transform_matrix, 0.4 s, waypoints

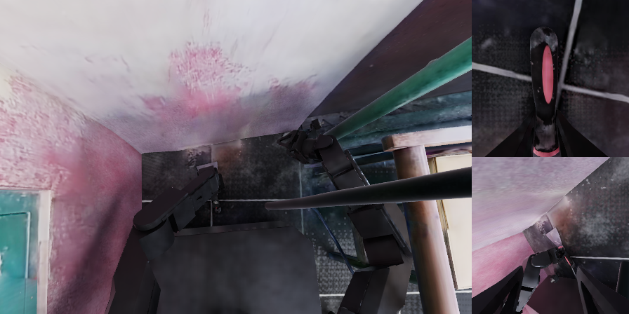R 463 -230 290, 23 60 -77, -47 -62 -63, 60. L 335 34 23, -37 -6 -93, -18 98 1, 22. Camera 306 -11 1138, 15 -6 -99, -8 -100 4
right matrix: 0.852 -0.470 0.232 0.463 -0.506 -0.623 0.597 -0.230 -0.136 -0.626 -0.768 0.290; gripper: 0.060
left matrix: -0.913 -0.178 -0.367 0.335 -0.168 0.984 -0.061 0.034 0.372 0.006 -0.928 0.023; gripper: 0.022

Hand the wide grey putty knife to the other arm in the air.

right matrix: 0.991 -0.011 0.134 0.436 -0.093 -0.773 0.628 -0.167 0.096 -0.634 -0.767 0.276
left matrix: -0.810 -0.495 -0.316 0.364 -0.364 0.846 -0.390 0.002 0.460 -0.201 -0.865 0.079; gripper: 0.000
